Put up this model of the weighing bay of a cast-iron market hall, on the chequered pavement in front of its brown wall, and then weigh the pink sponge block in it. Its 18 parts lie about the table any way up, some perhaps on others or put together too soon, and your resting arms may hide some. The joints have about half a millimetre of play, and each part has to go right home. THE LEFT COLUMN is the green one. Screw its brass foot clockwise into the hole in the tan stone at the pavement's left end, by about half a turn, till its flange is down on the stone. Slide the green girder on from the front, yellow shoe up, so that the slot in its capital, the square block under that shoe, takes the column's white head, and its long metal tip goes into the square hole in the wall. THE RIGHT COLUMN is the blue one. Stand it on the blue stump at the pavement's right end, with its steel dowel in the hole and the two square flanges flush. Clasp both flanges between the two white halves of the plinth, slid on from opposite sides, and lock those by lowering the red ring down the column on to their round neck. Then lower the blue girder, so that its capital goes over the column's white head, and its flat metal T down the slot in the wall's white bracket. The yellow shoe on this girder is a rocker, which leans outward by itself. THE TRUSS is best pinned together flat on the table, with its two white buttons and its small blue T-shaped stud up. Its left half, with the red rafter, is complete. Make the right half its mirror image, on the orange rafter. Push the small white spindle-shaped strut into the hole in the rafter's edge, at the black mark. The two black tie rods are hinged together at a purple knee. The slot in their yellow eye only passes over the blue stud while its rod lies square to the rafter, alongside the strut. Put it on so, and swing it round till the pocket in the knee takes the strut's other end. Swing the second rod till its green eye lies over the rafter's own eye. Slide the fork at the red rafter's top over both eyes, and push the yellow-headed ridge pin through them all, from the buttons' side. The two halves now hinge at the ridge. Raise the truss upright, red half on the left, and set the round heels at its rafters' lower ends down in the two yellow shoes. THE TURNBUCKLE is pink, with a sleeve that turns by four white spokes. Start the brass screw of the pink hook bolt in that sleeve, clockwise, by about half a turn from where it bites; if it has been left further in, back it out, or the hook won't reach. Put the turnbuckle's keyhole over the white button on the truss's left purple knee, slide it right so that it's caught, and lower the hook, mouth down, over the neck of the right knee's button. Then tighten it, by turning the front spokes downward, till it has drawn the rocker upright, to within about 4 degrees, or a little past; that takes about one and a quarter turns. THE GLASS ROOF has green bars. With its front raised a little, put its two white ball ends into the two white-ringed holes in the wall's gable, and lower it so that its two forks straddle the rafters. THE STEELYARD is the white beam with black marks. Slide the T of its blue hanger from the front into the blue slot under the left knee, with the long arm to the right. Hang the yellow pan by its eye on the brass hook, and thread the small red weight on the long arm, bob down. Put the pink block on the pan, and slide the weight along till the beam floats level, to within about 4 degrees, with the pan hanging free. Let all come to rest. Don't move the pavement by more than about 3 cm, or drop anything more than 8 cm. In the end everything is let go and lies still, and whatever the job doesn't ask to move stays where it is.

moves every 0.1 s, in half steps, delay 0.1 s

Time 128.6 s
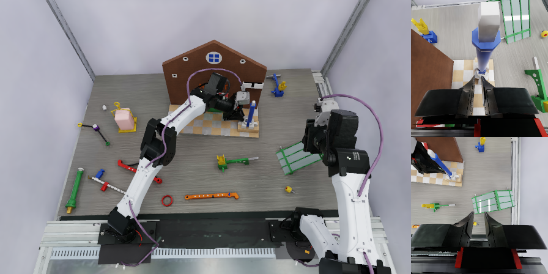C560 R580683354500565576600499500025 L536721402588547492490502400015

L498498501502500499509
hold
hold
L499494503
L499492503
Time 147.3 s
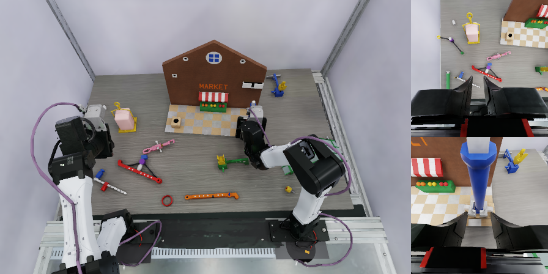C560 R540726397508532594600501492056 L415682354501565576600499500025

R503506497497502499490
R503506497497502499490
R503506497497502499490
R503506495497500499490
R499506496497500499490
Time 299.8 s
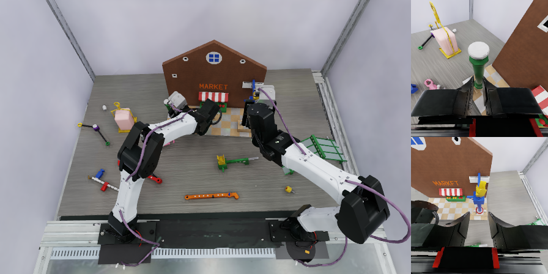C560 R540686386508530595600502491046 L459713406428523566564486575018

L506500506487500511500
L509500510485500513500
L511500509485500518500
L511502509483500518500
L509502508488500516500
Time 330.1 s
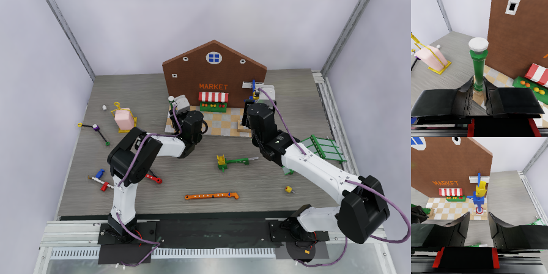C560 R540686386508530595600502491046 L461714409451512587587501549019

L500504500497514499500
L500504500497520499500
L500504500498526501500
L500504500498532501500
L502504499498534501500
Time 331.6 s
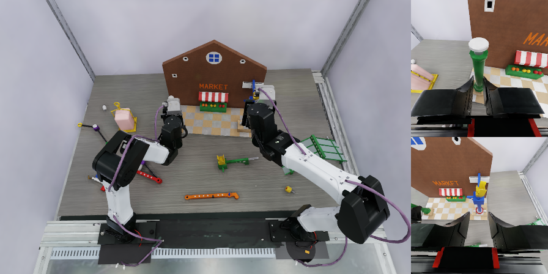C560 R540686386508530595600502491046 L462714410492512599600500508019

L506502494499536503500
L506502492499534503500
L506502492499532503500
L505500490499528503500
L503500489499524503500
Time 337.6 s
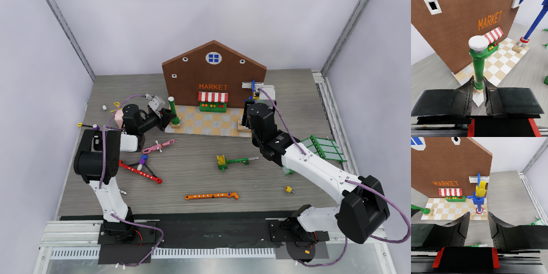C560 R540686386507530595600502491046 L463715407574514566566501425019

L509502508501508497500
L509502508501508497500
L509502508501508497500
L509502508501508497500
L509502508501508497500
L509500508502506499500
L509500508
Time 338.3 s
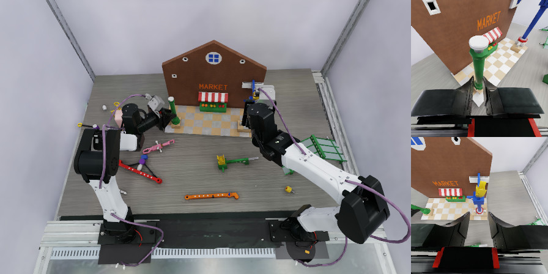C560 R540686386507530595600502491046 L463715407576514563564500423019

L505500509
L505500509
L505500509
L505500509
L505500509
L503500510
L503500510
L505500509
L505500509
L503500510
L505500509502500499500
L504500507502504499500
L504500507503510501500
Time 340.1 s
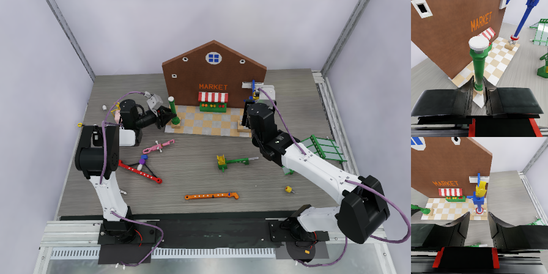C560 R540686386507530595600502491046 L464715407584513552553500415018

L501500502501522502500
L500500500501522502500
L500502500501524502500
L497502499501524502500
L497502499501522502500
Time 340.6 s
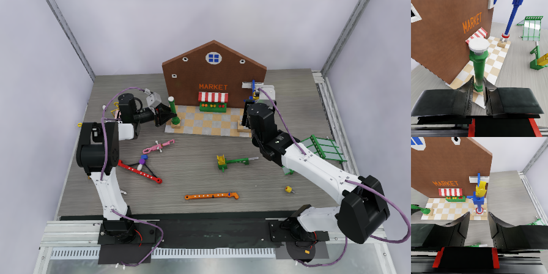C560 R540686386507530595600502491046 L465714407592512538538500407019

L497502499499520504500
L497502499499516504500
L495502497499514503500
L496502499501508502500
L496502499
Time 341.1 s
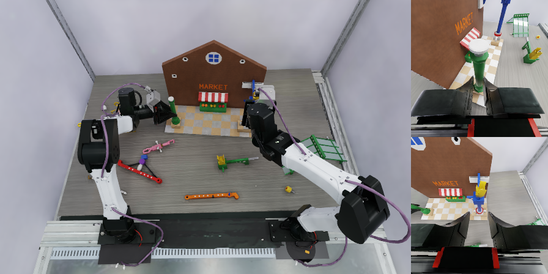C560 R540686386507530595600502491046 L465714407596513525526500403019

L496502499
L494502500
L494502500
L496502499
hold
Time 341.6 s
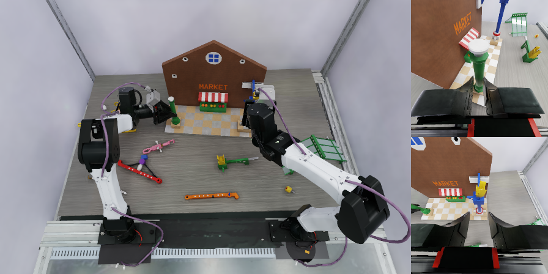C560 R540686386507530595600502491046 L465714407596513524524501403019

hold
hold
hold
hold
L500502500500500500524
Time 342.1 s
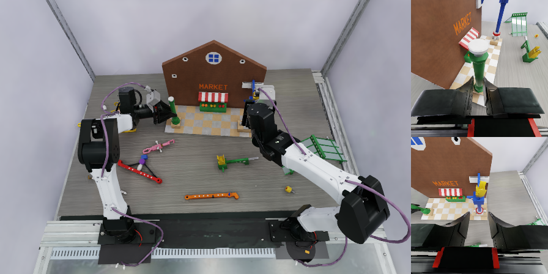C560 R540686386507530595600502491046 L465714407596513524524501403019

L500500500500500500524
L500500500498500501518
hold
hold
hold
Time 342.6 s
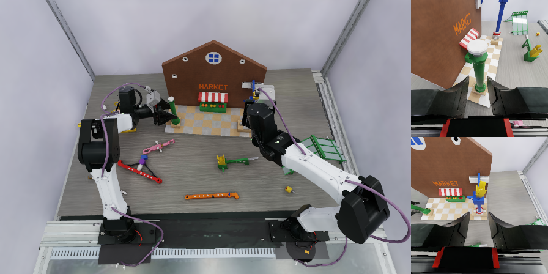C560 R540686386507530595600502491046 L465714407596513524524504403042

L501502497493500498500
hold
hold
L492500496495484497507
L485500492495468497507
L477500488497452497505
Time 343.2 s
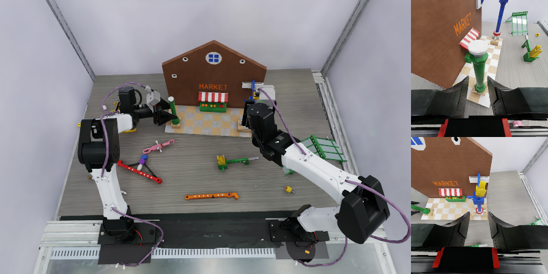C560 R540686386507530595600502491046 L465715407596513525525501403046

L471480495502442499500
L467454502511438501500
L466452498510436499500
L463456491512434498500
L464460486512434498500
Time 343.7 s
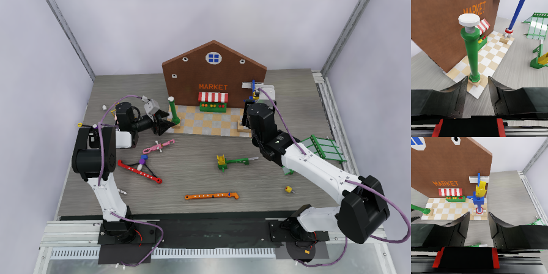C560 R540686386507530595600502491046 L460718401584516551552497415049

L488460468511452496500
L511458456513470496500
L513460469513484496500
L528466464511500496500
L539472458510512497500
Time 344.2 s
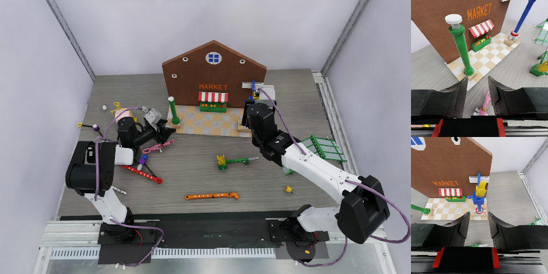C560 R540686386507530595600502491046 L461716393574516565566499425049

L549478449508520498500
L561478436508528498500
L566480430507534496500
L560484430508532498500
L563488427508536498500
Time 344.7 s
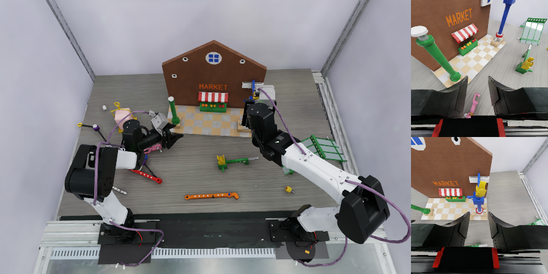C560 R540686386507530595600502491046 L471714384583514554554498416049

L564486425508536498500
L559486429508534498500
L562486425508536498500
L562488423508536498500
L558492427506534498500
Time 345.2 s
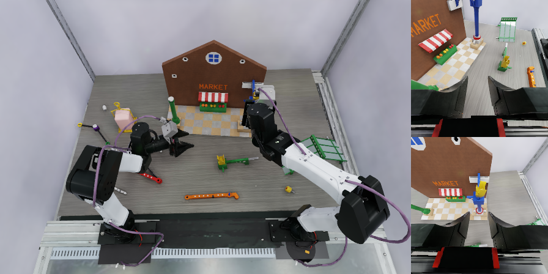C560 R540686386507530595600502491046 L483713372593513534534499406049

L560494424505534496500
L556496427503534497500
L554498432503532497500
L551506450503524497500
L545514469504516499500
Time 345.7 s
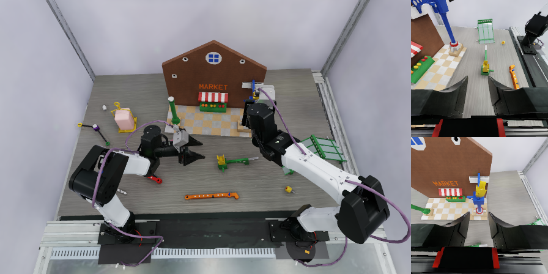C560 R540686386507530595600502491046 L495713359599511512512499401049

L539518483506508498500
L530506495507504496500
L525498505511500494500
L521496512511496494500
L521496512509494495500
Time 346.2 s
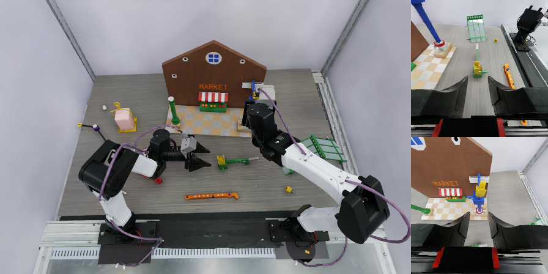C560 R540686386507530595600502491046 L501718355599512503503497400049

L521498512509494495500
L519498513507494496500
L519498513507494496500
L515494514505492496500
L512492511505492496500
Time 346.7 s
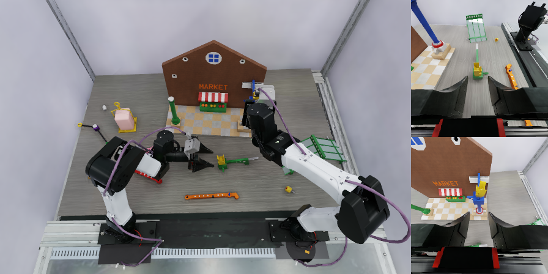C560 R540686386507530595600502491046 L503720355599511502503499400049

L508488512505492496500
L506488511505494496500
L506488511503494497500
L505490509503494497500
L505490509503494497500
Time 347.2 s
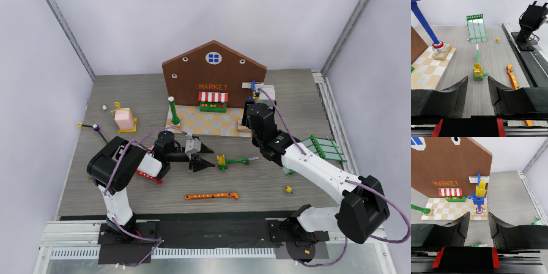C560 R540686386507530595600502491046 L504720355599511503503499400049

L504492507503494497500
L504492507503494497500
L504492507503494497500
L504492507503494497500
L504492507503494497500
L504494505501494497500
L502494506
L503496503
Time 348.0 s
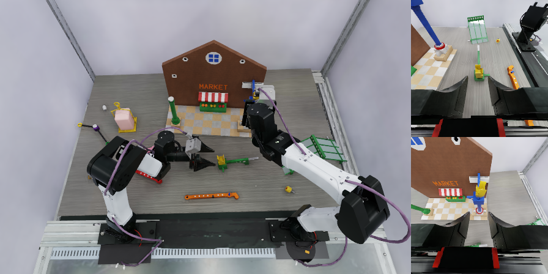C560 R540686386507530595600502491046 L504719356599510504504501400049

L501496504
L501496504
L501496504
L501496504
L501496504
L503496501
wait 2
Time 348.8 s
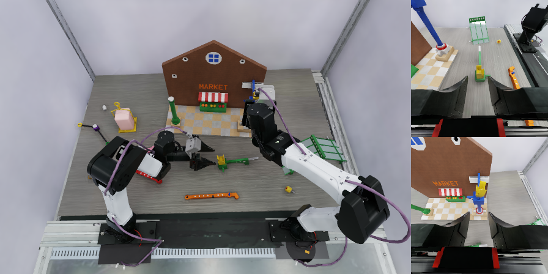C560 R540686386507530595600502491046 L505719356599510506506501400049

hold
hold
hold
L510512497
L518520496
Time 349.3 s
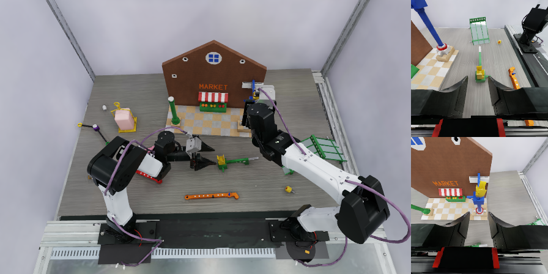C560 R540686386507530595600502491046 L505718357599509506506501400049

L520522496
L519520500
L519510507
L516504510
L516502512
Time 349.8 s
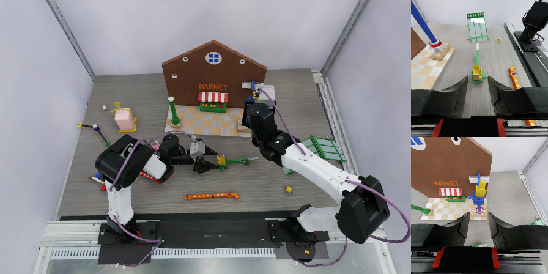C560 R540686386507530595600502491046 L508723355599511505505499400049

L517500513
L514498512
L516502510
L516502510
L516500510
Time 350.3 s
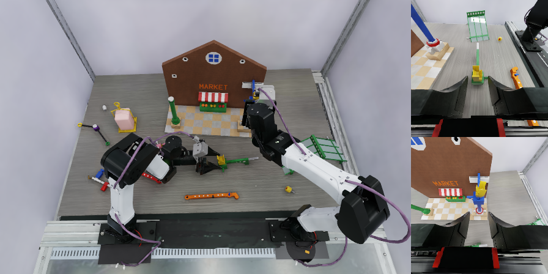C560 R540686386507530595600502491046 L510725355599511506506499400049

L511496509
L507494508
L505492509
L505492509
L505494509
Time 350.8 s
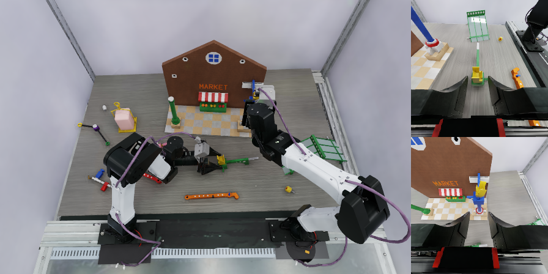C560 R540686386507530595600502491046 L511726355599511506506500400049

L505494509
L505494509
L505494509
L504494507
L504496507
L501498504
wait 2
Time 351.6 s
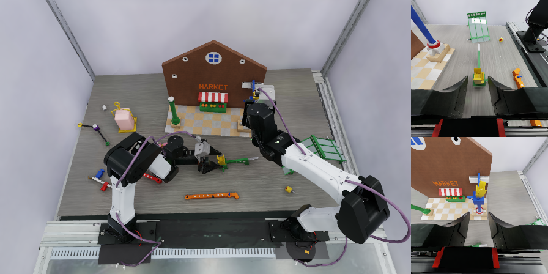C560 R540686386507530595600502491046 L512725356599510506506500400049

hold
L501498502502500499460
L501498502502500499460
L501498502500500500462
L501500502500500500479
L500498500500500500478
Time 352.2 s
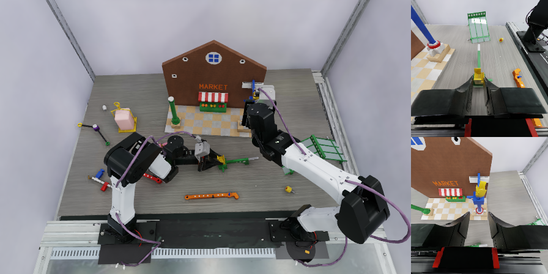C560 R540686386507530595600502491046 L512725356599510506506501400022

L500498500500500500478
L500460500
L500420500
L495382504500496500490
L490354509502492499490
L473374521499478503490
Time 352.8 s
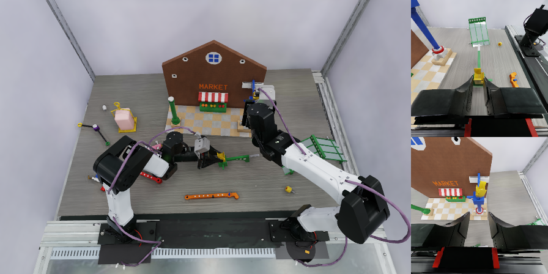C560 R540686386507530595600502491046 L512715357599509507507501400022

L453412530488464508490
L438450535481454512490
L429462546479446513490
L424458552481442512490
L424454552485442511490
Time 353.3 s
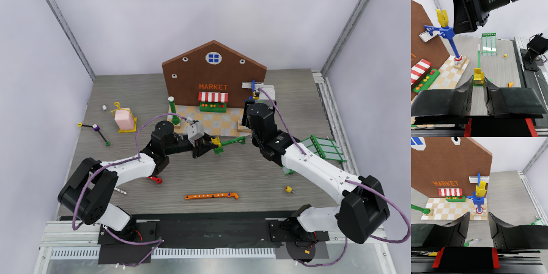C560 R540686386507530595600502491046 L505696361596511526526500404022

L425446554486442509490
L425442554488440508490
L423440554490440507490
L420440553490440507490
L416438552492440507490
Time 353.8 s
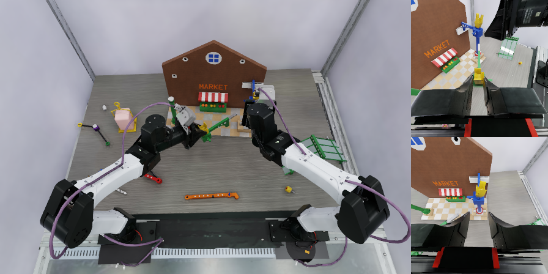C560 R540686386507530595600502491046 L494686370582518555556497417022

L415438550493438504490
L413436549493438504490
L412434547495438504490
L412432547497438505490
L410430546499438504490
